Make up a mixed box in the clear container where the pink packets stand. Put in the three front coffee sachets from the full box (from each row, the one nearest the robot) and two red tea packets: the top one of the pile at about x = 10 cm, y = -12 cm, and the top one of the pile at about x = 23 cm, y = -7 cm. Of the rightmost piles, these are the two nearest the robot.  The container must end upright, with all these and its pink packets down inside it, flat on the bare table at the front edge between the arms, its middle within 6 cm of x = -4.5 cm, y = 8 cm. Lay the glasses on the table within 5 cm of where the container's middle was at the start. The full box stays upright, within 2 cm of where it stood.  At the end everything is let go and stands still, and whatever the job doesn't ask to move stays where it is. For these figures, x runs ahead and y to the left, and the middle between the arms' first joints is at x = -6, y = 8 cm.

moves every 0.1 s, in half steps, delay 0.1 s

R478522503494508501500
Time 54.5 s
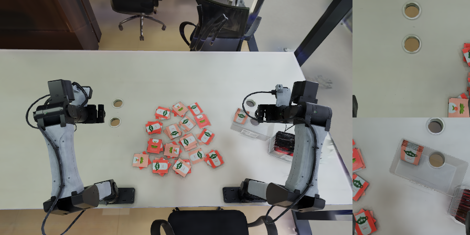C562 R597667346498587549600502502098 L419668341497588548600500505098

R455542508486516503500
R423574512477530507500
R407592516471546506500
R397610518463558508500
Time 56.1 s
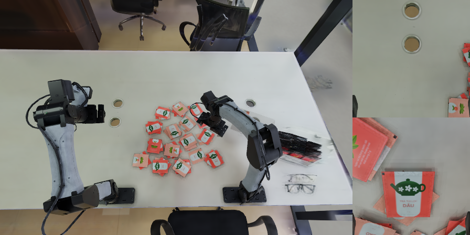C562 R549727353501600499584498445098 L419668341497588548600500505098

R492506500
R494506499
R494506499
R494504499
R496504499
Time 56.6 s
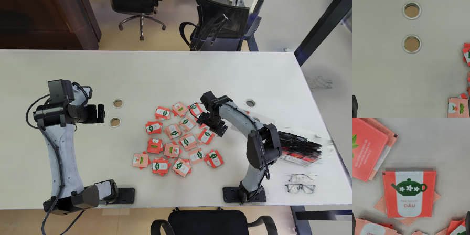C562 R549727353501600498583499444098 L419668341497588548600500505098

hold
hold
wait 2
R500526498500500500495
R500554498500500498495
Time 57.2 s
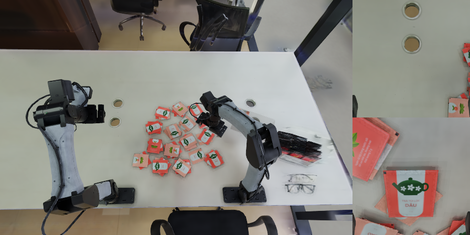C562 R548728353500600499583499444097 L419668341497588548600500505098

R503564493498500498494
R504562491497500496494
R503542495500500498494
R504530497500500498494
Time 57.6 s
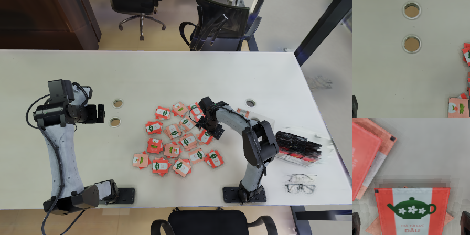C562 R548738352500600499583499444089 L419668341497588548600500505098

R504514499500500498494
R504504499500500498494
hold
hold
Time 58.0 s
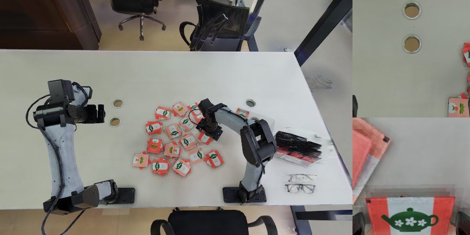C562 R548741352500600498583499444081 L419668341497588548600500505098

R502500502502500500494
R502500502502500500495
R502500502502500498494
R502498500500500498494
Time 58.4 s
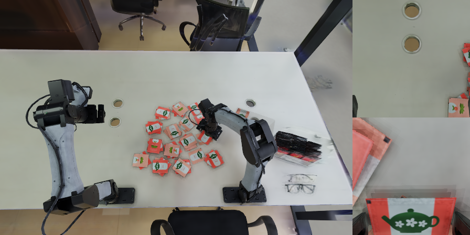C562 R548741352500600498583499444074 L419668341497588548600500505098

R502498500500500498494
R502498502502500500494
R501498504502500500494
R502498500500500498494
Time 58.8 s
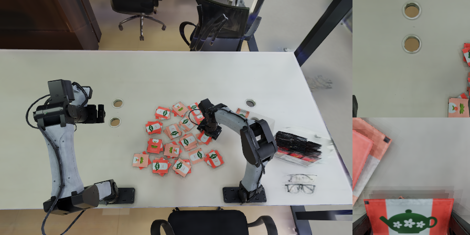C562 R548741352500600498583499444066 L419668341497588548600500505098

R502498500500500498494
R501498504502500500494
R501498504502500500495
R501482504502500500495
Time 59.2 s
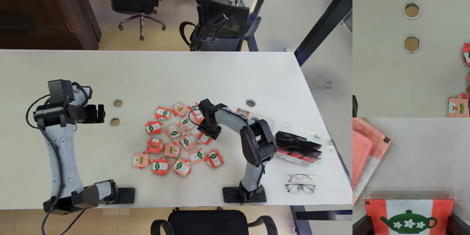C562 R548741352500600498583499444063 L419668341497588548600500505098

R499464504502500500507
R497426507
R491390516507500503500
R491360526514500507500
R494346530516500509500
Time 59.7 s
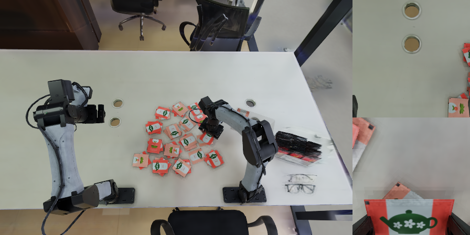C562 R550733349504600492583492445063 L419668341497588548600500505098

R529368531516496509500
R561396536514492509500
R608434538511486506500
R634458543511480506500
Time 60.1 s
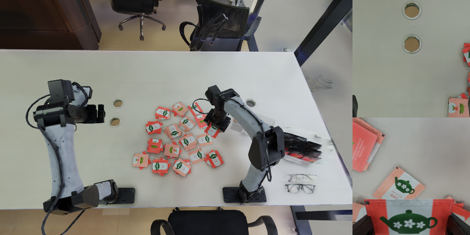C562 R556716352503600495583495444063 L419668341497588548600500505098

R649470540509474504500
R653476535507470505500
R652480533507466503500
R651480536507464503500
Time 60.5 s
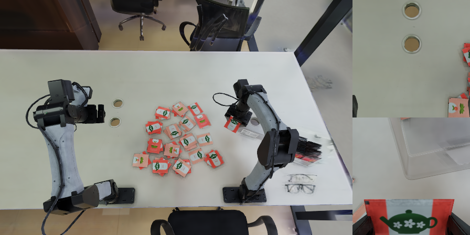C562 R581714358501600496585497447063 L419668341497588548600500505098

R649484540507464503500
R647492538504464501500
R623504531502468502500
R598512528504470501500
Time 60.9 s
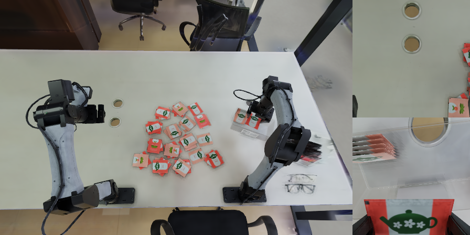C562 R604712363500600498589499455063 L419668341497588548600500505098

R557520521504476501500
R530524516504482501500
R513514514504488501500
R507510505501494504500
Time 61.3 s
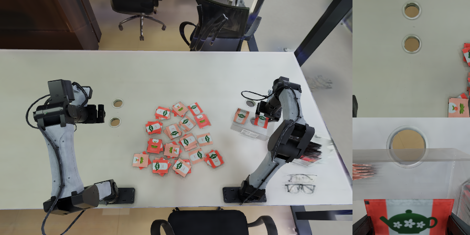C562 R616716366501600498593499464063 L419668341497588548600500505098

R506510499
R506508501
R504506501
R504506501
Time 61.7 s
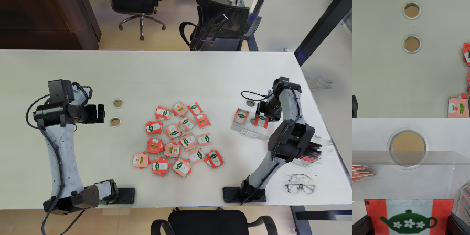C562 R616716366501600498594499466063 L419668341497588548600500505098

R502506502
hold
hold
hold
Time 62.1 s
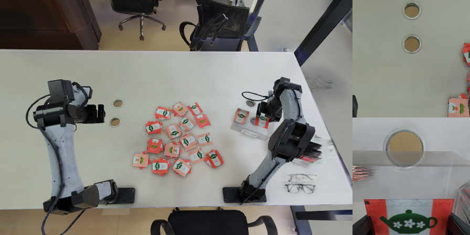C562 R617717366501600498594499467063 L419668341497588548600500505098

hold
hold
hold
hold
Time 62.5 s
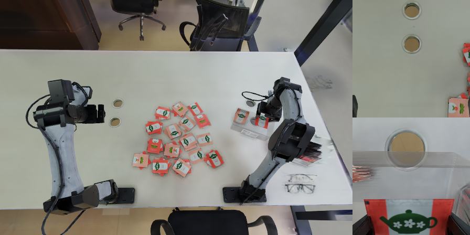C562 R617717366500600498594500467063 L419668341497588548600500505098

hold
R500526498500502500500
R499552496500506502500
R498576488496504503500
R496584489
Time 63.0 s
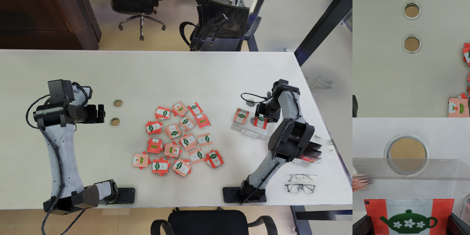C562 R617723367500600500594500466063 L419668341497588548600500505098

R496582491
R494576489
R496556491
R496540491
